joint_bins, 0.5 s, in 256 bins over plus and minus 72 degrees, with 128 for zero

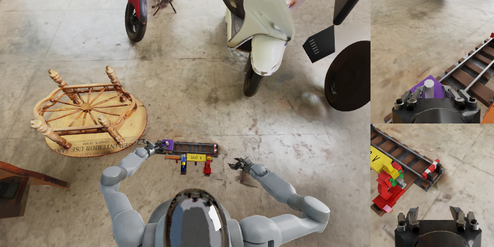R joints -28 25 -43 86 58 -17 -8, 463 -315 151, 47 33 -82, 57 -82 0, 64. L joints 9 -56 72 -44 -70 -10 20, 620 173 112, 54 -54 -64, -71 -71 0, 34. Camera 46 17 1541, 47 1 -88, 0 -100 -1

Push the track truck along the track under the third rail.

128 128 128 128 128 128 128 170 128 127 128 126 128 129 126 90
